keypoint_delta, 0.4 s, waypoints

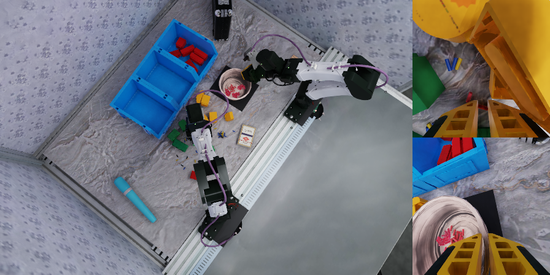R 169 1225 528, -65 72 26, 63 30 71, 6. L -24 1277 280, -1 98 19, 99 -1 14, 11. Camera 1290, 1 98 20, 100 -1 0

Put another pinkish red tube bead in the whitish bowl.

R499499499503502504497499498 L514443488482488540503487544
